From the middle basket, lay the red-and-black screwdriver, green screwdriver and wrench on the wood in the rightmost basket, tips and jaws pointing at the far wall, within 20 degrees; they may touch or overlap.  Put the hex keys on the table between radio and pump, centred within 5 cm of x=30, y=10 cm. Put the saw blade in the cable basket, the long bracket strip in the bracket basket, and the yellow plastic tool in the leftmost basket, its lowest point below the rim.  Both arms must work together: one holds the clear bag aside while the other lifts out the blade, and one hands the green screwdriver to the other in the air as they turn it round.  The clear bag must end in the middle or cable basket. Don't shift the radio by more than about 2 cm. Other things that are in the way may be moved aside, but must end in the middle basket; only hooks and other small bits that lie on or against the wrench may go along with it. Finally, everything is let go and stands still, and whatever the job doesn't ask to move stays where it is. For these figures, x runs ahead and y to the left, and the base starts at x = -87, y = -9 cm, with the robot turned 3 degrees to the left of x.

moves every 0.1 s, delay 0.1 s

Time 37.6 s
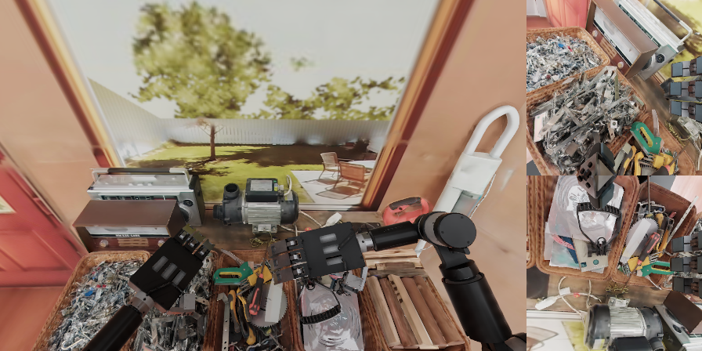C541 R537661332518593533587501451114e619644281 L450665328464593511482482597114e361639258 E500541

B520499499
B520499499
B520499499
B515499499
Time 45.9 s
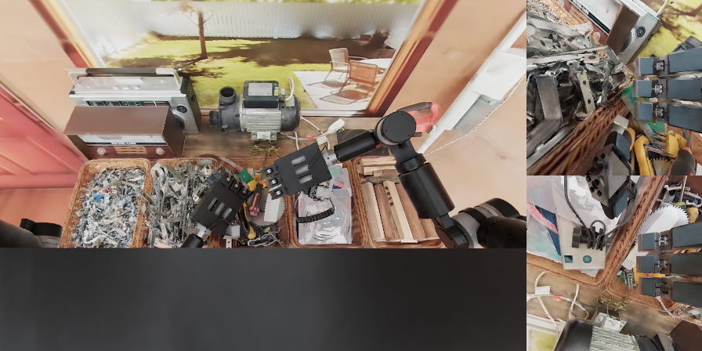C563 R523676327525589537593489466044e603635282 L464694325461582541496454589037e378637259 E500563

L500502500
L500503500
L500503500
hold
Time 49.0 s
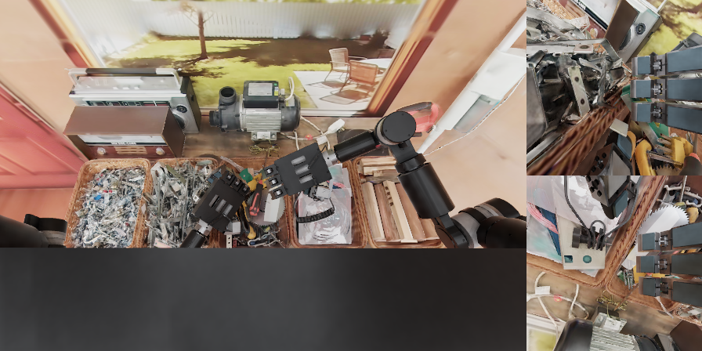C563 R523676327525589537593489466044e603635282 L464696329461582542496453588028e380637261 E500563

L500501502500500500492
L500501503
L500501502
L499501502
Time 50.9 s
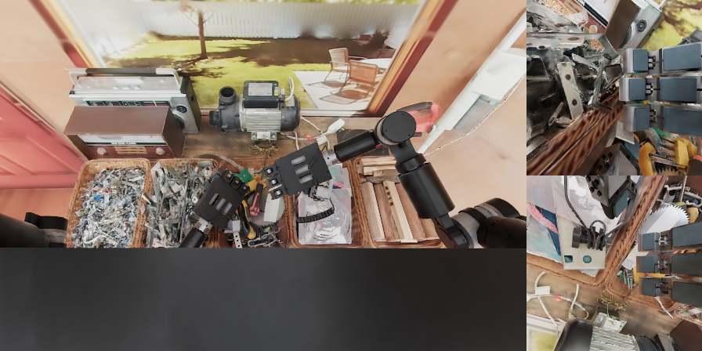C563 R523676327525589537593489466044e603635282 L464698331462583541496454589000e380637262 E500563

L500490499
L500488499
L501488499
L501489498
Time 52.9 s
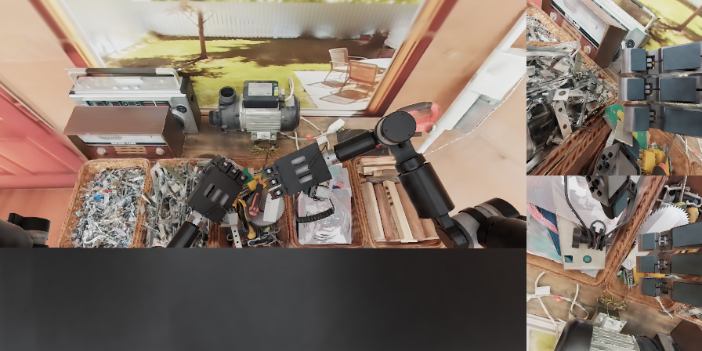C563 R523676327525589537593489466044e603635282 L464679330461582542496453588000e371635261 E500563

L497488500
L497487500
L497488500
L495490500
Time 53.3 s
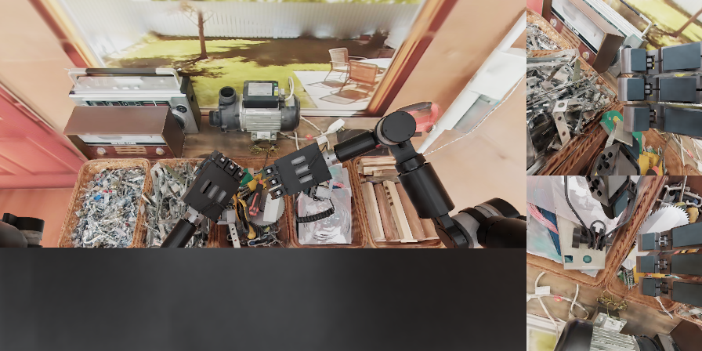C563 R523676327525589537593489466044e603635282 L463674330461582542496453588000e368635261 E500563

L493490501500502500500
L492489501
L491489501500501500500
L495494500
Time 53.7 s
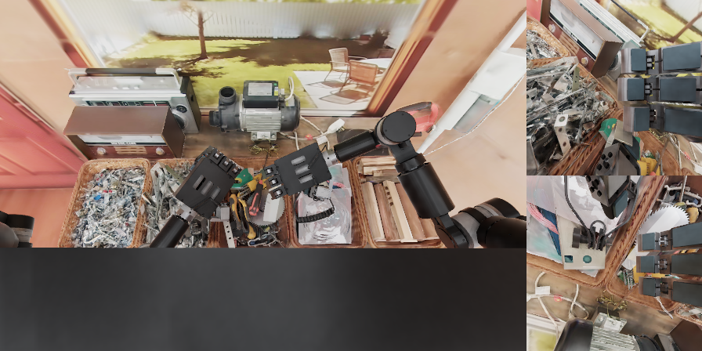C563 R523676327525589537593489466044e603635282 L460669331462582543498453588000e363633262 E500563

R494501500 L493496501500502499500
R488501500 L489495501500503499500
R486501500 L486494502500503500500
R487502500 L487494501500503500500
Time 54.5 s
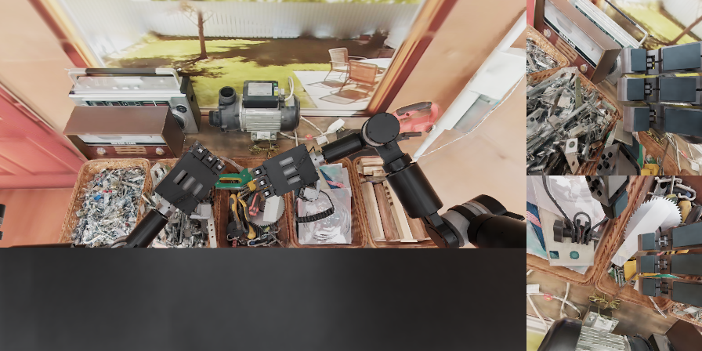C563 R518680329525590537593488466044e601637284 L455667333466583545503453588000e354629269 E500563

R486501500 L486496502500503500500
R488501500 L488496502500503500500
R489502500 L489496501500503500500
R488502500 L488496501
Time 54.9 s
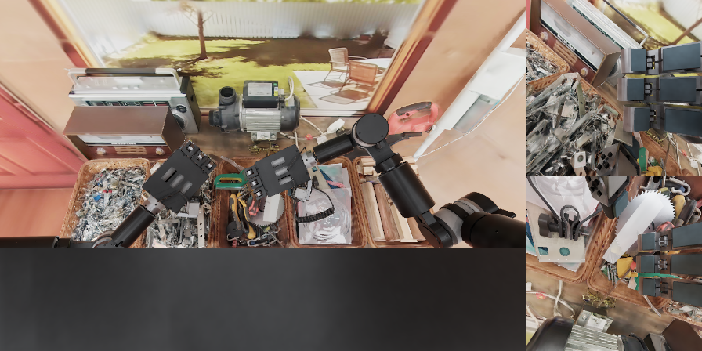C563 R513681329525590537593488466044e597636285 L450665334468583546507454588000e347624273 E500563

R488502500 L488497502501502500500
R490501500 L490497502500502499500
R491501500 L491497501500502500500
R491501500 L492497501
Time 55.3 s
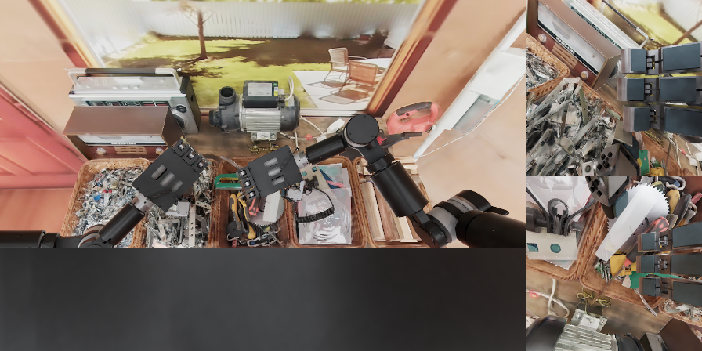C563 R508681328525590537593488466044e594636285 L445664334470583547510454588000e342619275 E500563

R494501500 L494498501500501500500
R495501500 L494498501
R494501500 L494498501500501500500
R494500500 L494498501500502500500
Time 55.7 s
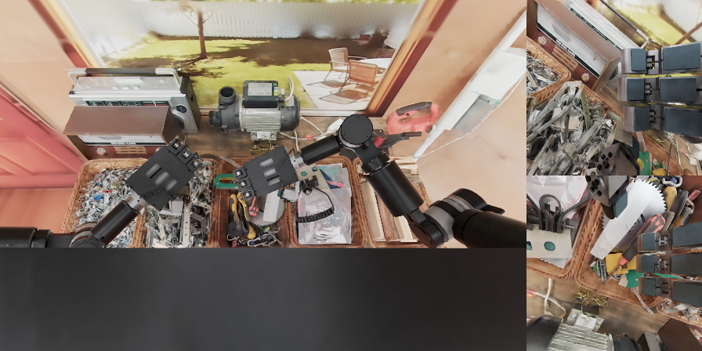C563 R506682328525590537593488466044e592635286 L442663334471583547511454588000e339616277 E500563

R495500500 L495498501
R495501500 L495499501
R496501500 L496499500501501499500
R496500500 L497498500
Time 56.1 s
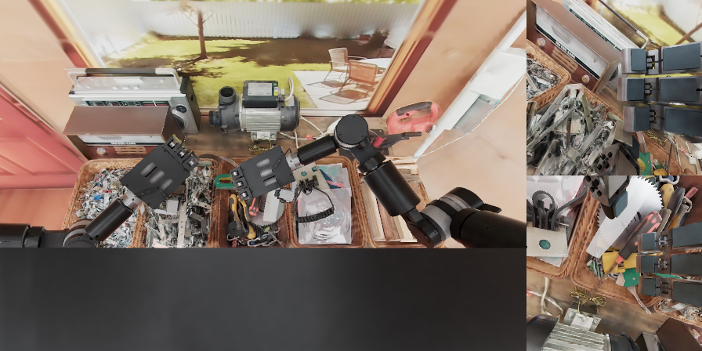C563 R504682328525590537593488466044e590635286 L440662334472583548512454588000e337613278 E500563

R497500500 L497498501
R497501500 L497499501
R497501501 L497499501
R497500500 L497499500500501500500
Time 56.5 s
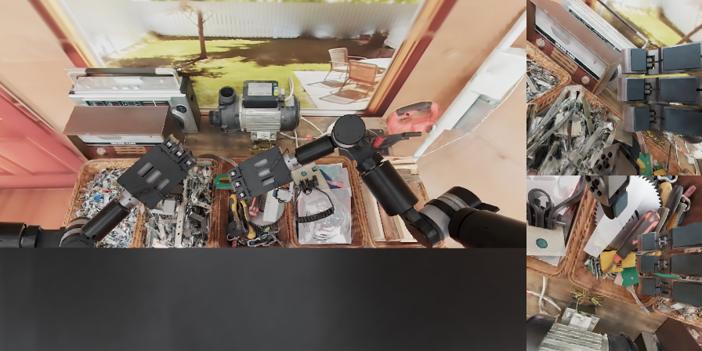C563 R502682328525590537593488466044e589635286 L439662335473583548513453587000e336612278 E500563

R498500500 L498499500
R498501500 L498499501
R498501500 L498500501
R497500500 L497499500
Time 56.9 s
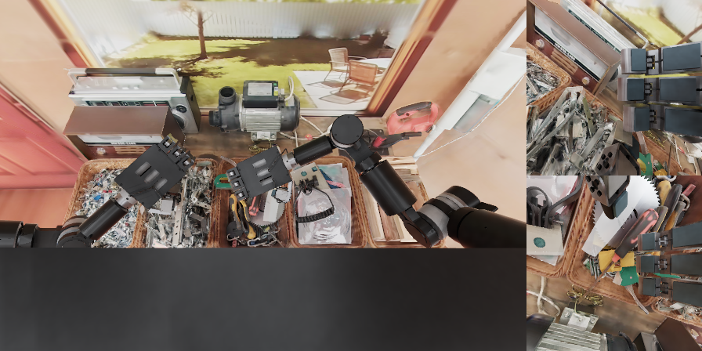C563 R501682328525590537593488466044e589634286 L438662335473583548514453587000e335611279 E500563

R497500500 L498499500500501500500
R498500500 L498500500
R498500500 L497499501
R498500501 L498499501
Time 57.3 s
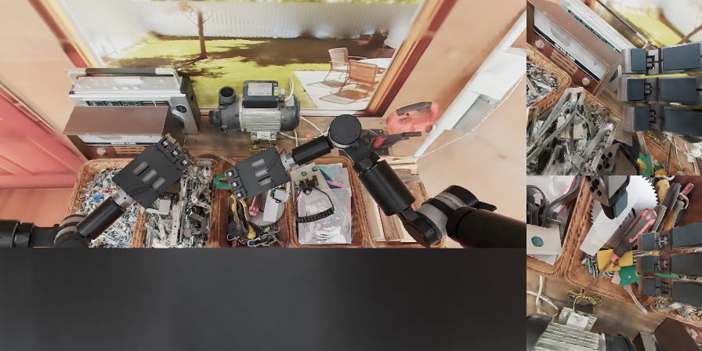C563 R500682328525590537593488466044e588634287 L437661335474583549514453587000e334610279 E500563

R498500501 L498499500
hold
hold
hold
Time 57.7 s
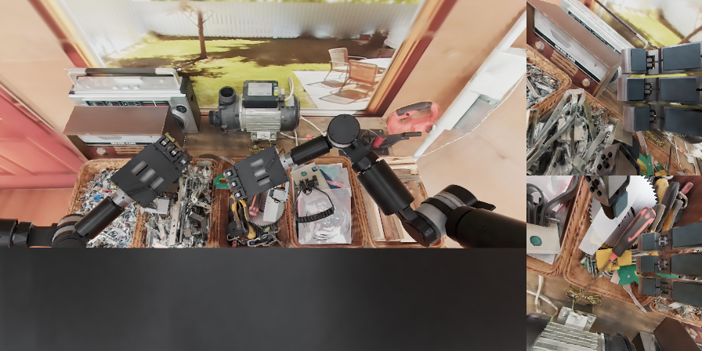C563 R500682329525590537593488466044e587634287 L436661335474583549514453587000e334609280 E500563

hold
R497505500 L497505503
R495509500 L494509507
R494509499 L494509508
R494509500 L493509508
R494510500 L493509508
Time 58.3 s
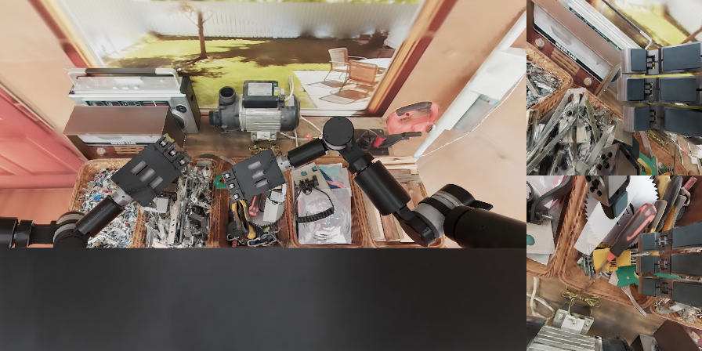C563 R498686329525589537593488465044e586634287 L434665337474584548514454588000e334609280 E500563

R494510500 L493509509
R494508499 L494508507
R496506500 L494508507
R497506500 L494509508
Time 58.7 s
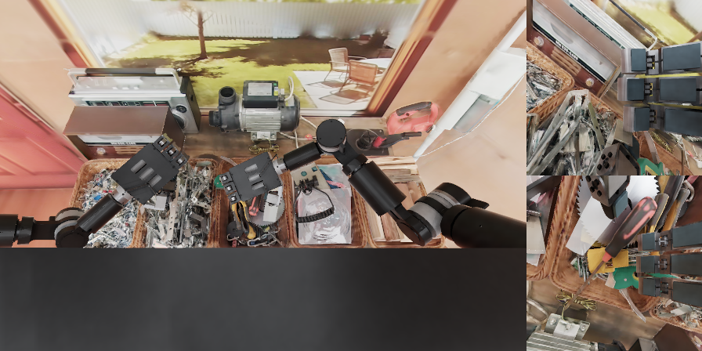C563 R496690329525589537593488465044e584633287 L432668340474584548514454588000e334608281 E500563

R498507500 L494509508
R498507500 L494510508
R497506500 L494509507
R497505500 L494508507
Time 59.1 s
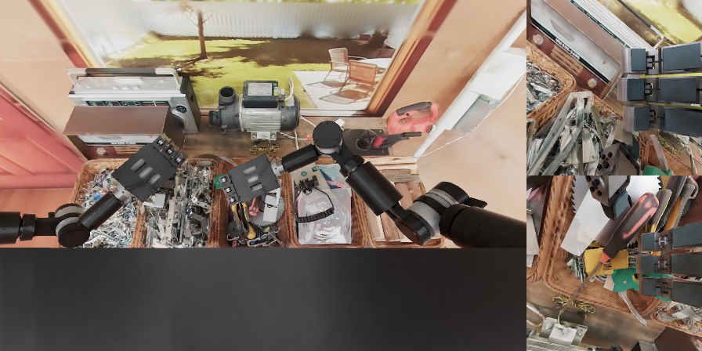C563 R495693329525589537593488465044e583633287 L429673343474583548515454588000e334609281 E500563

R498505500 L495507507
R499503500 L497505504
R499503500 L498505503
R500505500 L498506503
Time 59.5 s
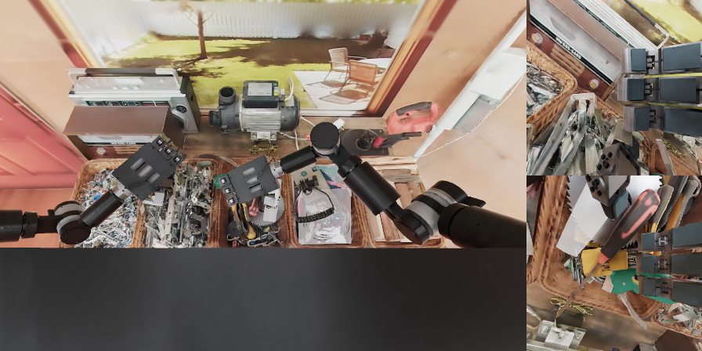C563 R494695329525589537593488465044e582632288 L427676345473583548515454587000e335609281 E500563

R500505499 L498507503
R500504500 L498506503
R499504500 L498505502
R499504500 L498505502
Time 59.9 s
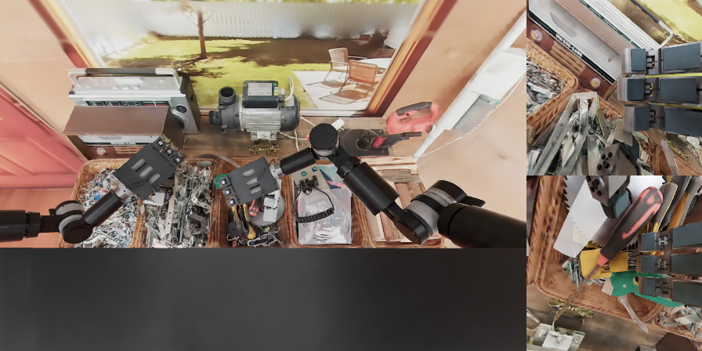C563 R494697329525589537593488465044e582632288 L426678346474583548515454587000e336610281 E500563

R500503500 L499505502
R500502500 L499504502
R500503500 L500503501
R500503500 L500503500
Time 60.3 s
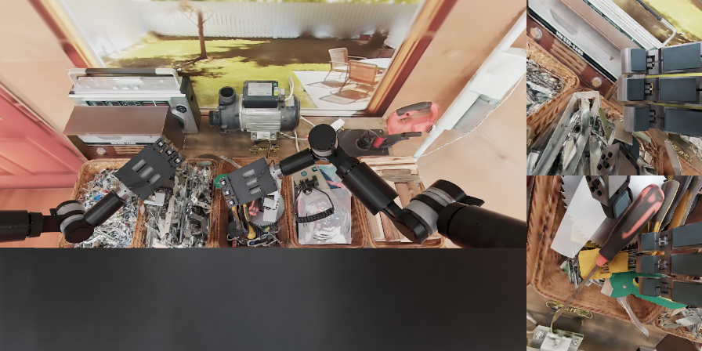C563 R494698329525590537593489465044e581632288 L426680347474583549515454587000e337611281 E500563

R500503499 L500503500
R500503500 L500503500
R500503500 L500503500
R500502500 L500503500
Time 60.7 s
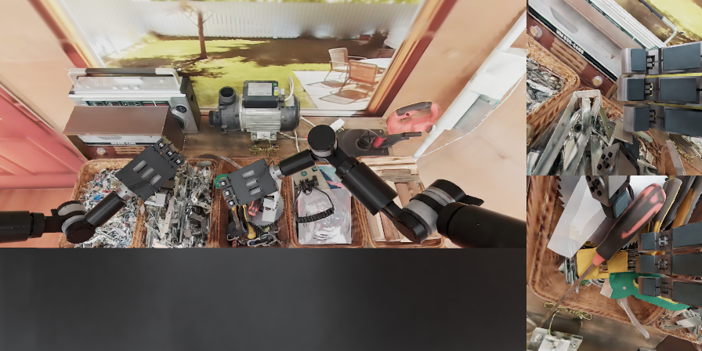C563 R493699329525590537593489465044e581632288 L426681347474583549515454587000e337612281 E500563

R500502500 L500502500
R501502500 L500502500
R500502500 L500502500
R500502500 L500503501
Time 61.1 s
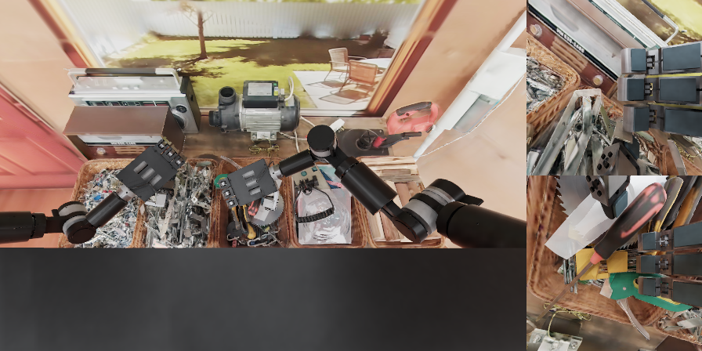C563 R493699329525590537593489465044e581632288 L425682347474583549515454587000e338612281 E500563

R501502500 L500503500
R501502500 L500502500
R500503500 L500502500
R500503500 L500502500
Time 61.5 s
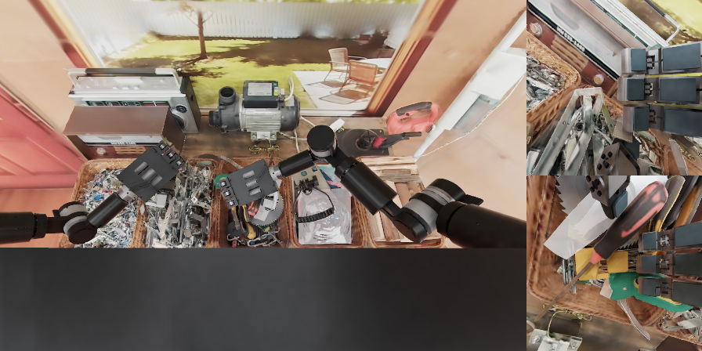C563 R493700329524590537593489465044e581631288 L425683347474583549515454587000e338613281 E500563

R500502500 L500502500
hold
hold
hold
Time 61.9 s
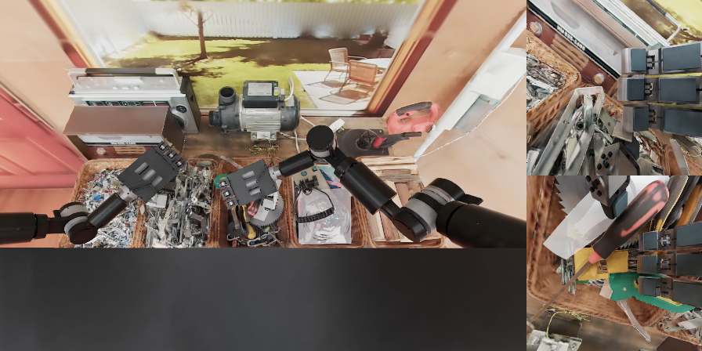C563 R493700329524590537593489465044e581631288 L425684347474583549515454587000e338613281 E500563

hold
hold
R500501500500499499494 L501498500500501500514
R499501499500499499494 L502495500500501500512
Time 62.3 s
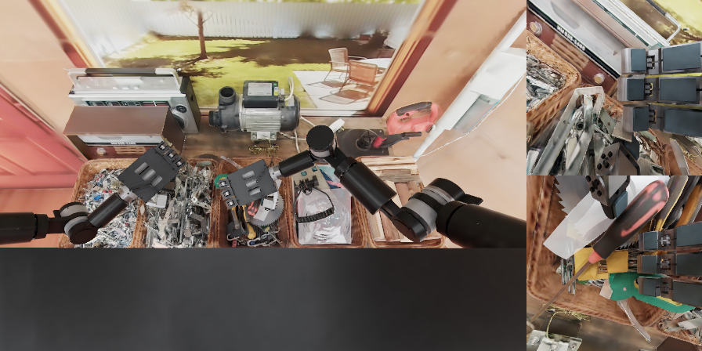C563 R493700329524590537593489465041e580631288 L426684347474583549515454587005e338613281 E500563

R499501499501500500494 L502495497500500500516
R499502498500500500492 L501497493500500500510
R500502498500500500494 L501497492500500500514
R500501500500500500492 L501496492500500500512
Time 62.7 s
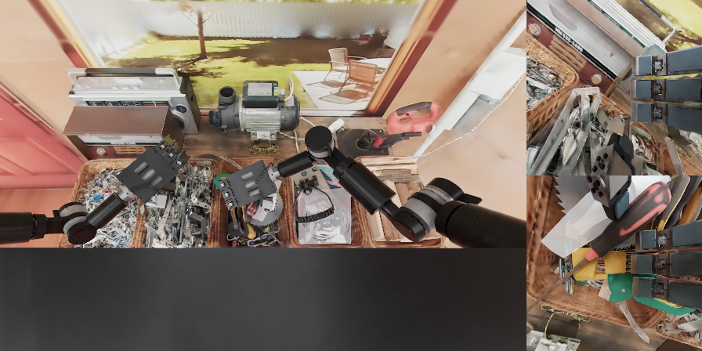C563 R493701329525589538593489466027e580631288 L427682346474583549515453587030e338613281 E500563

R500502500 L500497493
L500497493499500500509
L501496494499500500510
L501496494
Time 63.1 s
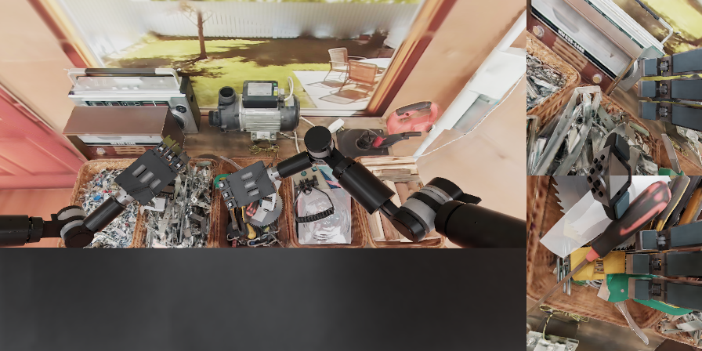C563 R492701329524589538593489466023e580631289 L427680343474583549515453587047e336612280 E500563

L500497494
R501500500500500500495 L500497497
R501499499500500500495 L499496499
L499496499
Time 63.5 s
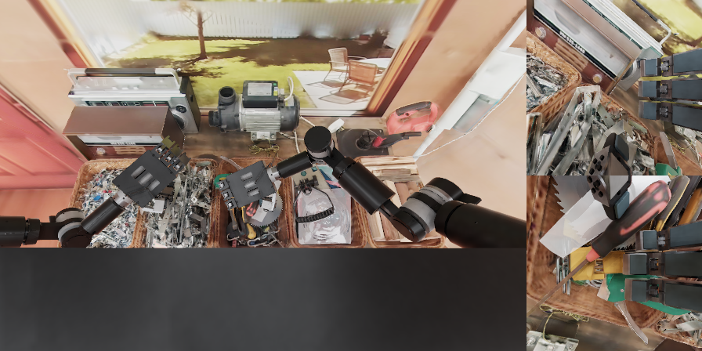C563 R492701328524589538593489466017e580631288 L427678341475583549515454587047e336611280 E500563

R501500500 L500496499
R501499500 L500497500
L500497500
L500497499
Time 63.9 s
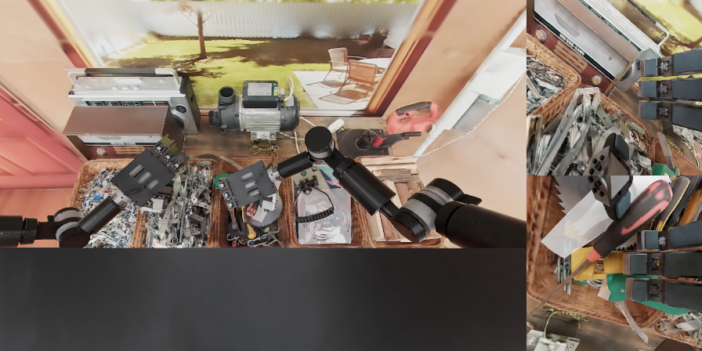C563 R492700328524589538593489466017e580631288 L427676341475584549515453587047e335610280 E500563

R500500500 L500498499
R500499500 L500498500
L499498500
L499498500
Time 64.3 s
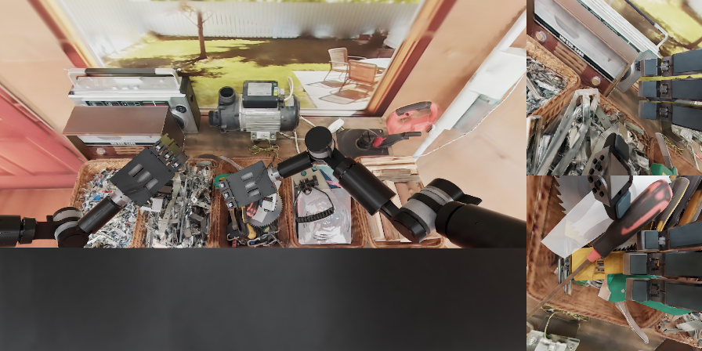C563 R492700328525589538593489466017e580631288 L427675341475584549515453587047e334609280 E500563

L500498500
R500499500 L500498499
L500498499
L500498500
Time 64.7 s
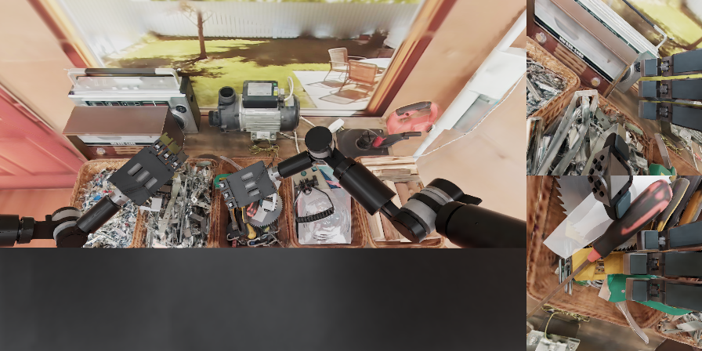C563 R493700328525589538593489466017e580631288 L427674341475583549515453587047e334609280 E500563

R500499500 L500498500
L500498500
hold
hold
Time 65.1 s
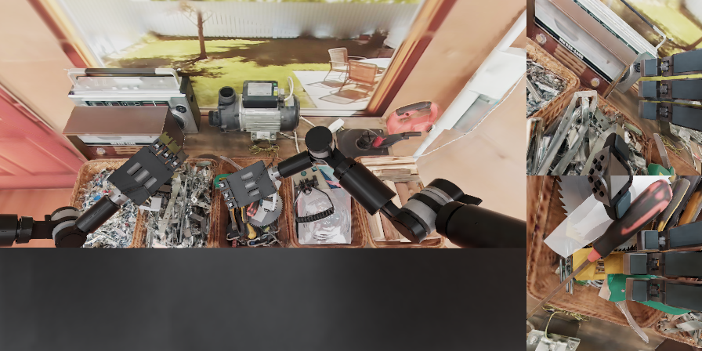C563 R493700328525589538593488466017e580631288 L427673341475584549515453587047e333608280 E500563

hold
hold
hold
R500489500
R500477500
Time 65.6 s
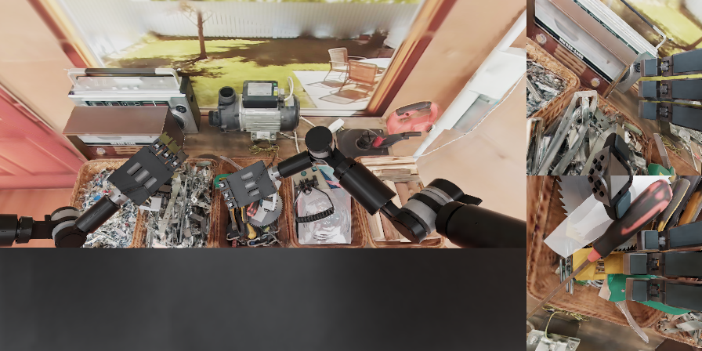C563 R493699328525589538593488466017e581632288 L427673341474584549515454587047e333608280 E500563

R504472500
R508471499
R520467496501497500500
R530462494501495500500
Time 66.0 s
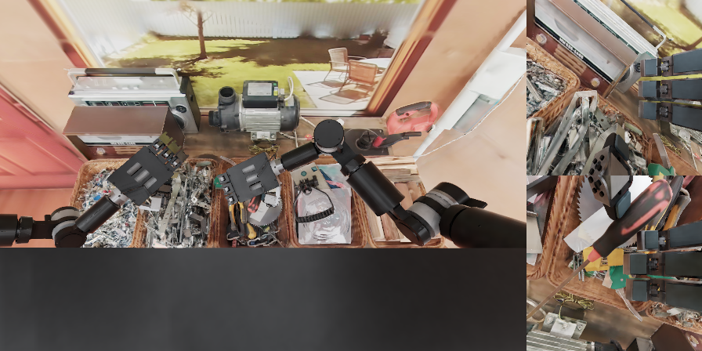C563 R495687327524589538594488467017e584633287 L427673341474584549515454587047e333608280 E500563

R535462494500496500500
R534463494500496500500
R534462494501495500500
R534461494501496500500
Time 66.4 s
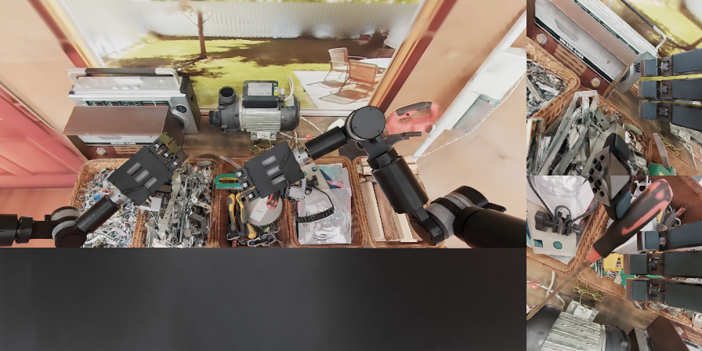C563 R510670324522589539596488473017e593635288 L427673341474584549515454587047e333608281 E500563

R520478497
R506495500
hold
hold
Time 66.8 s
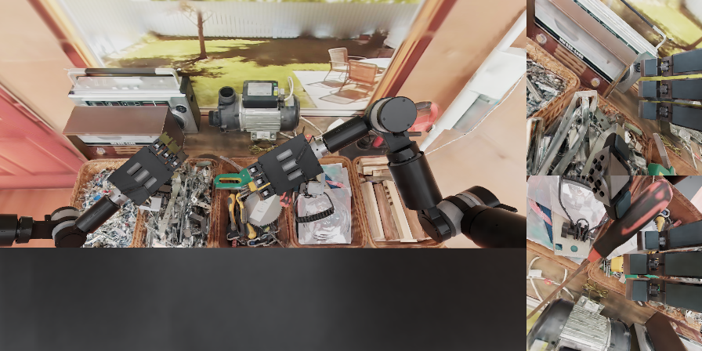C563 R516662323521589540596489475017e598634289 L427673341474584549515454587047e333608280 E500563

hold
R505504501500499499500e503500502
R521514501500496497500e514500504
R542525501500493495500e530499505
R562533501499491494500e544497506
R581537500498489493500e555494505
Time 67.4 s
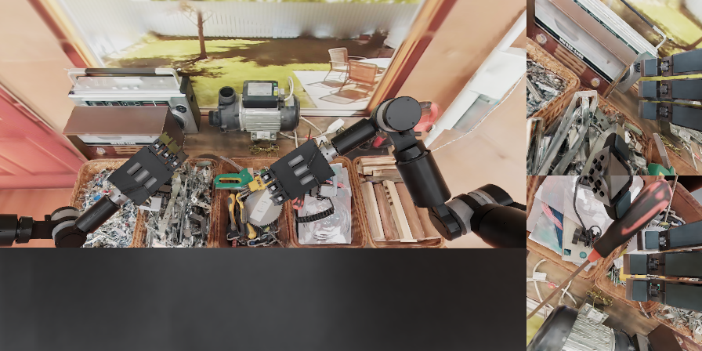C563 R529670324522588542597484483017e607634290 L427673341474584549515454587047e333608280 E500563

R595534497497488494500e563489503
R603526493496489496500e568483499
R606515490495491498500e569478495
R607505487494493500500e568472490
